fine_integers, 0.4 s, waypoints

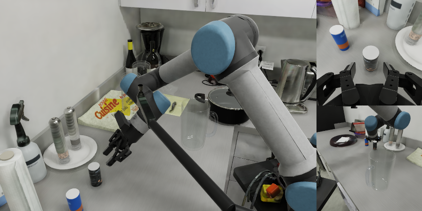R 681 54 116, 56 47 -69, 64 -77 0, 53. Camera 274 667 754, 28 -81 -51, -94 -33 0
68097,5376,11617,-24969,-9086,-10775,5281

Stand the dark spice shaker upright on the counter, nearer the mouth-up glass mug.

71851,8276,7117,-25012,-9011,-10781,6421
